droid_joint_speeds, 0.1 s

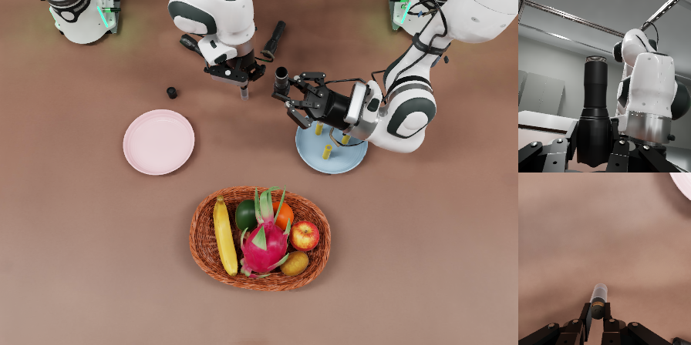R joints 29 22 33 -125 -18 144 90, 253 -28 85, 0 1 -100, -26 -96 -1, 17. L joints -9 32 -14 -126 -101 81 147, 386 67 274, -22 -91 35, -94 30 16, 38. Camera 856 33 1050, -33 -2 -94, 0 100 -2

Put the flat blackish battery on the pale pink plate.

[-0.07, -0.24, 0.10, 0.02, 0.23, -0.22, -0.15, 1.00, 0.00, 0.00, 0.00, 0.00, 0.00, 0.00, 0.00, 1.00]
